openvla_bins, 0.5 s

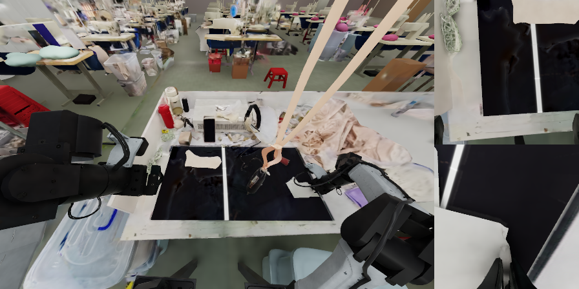R 482 214 606, 1 54 84, 91 -35 21, 8. L -212 92 346, 1 21 98, 100 6 -2, 98. Camera 629, 1 -63 -78

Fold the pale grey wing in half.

128 128 128 128 127 129 63 128 128 128 128 128 128 255
